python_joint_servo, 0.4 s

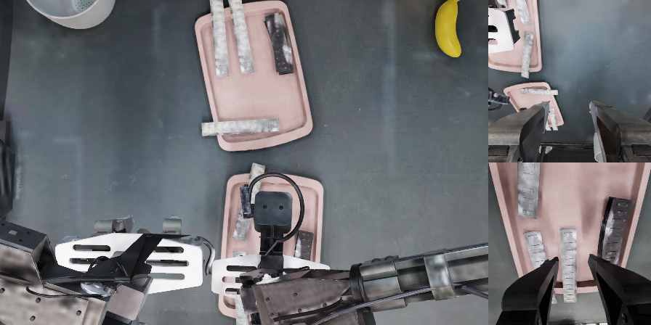R joints 17 28 -3 0 65 108, -130 -24 39, 1 -1 -100, -4 -100 1, 31. L joints -18 1 8 15 84 68, -52 121 194, 26 -2 -97, -1 100 -3, 46. Camera -8 -11 854, 5 3 -100, 2 -100 -3
right.servo_j([0.288, 0.485, -0.044, -0.008, 1.129, 1.884])
right.gripper.move(0.031)
left.servo_j([-0.306, 0.022, 0.136, 0.270, 1.474, 1.190])
left.gripper.move(0.046)

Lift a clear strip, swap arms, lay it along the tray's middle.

right.servo_j([0.302, 0.501, -0.078, -0.009, 1.143, 1.905])
right.gripper.move(0.030)
left.servo_j([-0.302, 0.048, 0.134, 0.270, 1.479, 1.195])
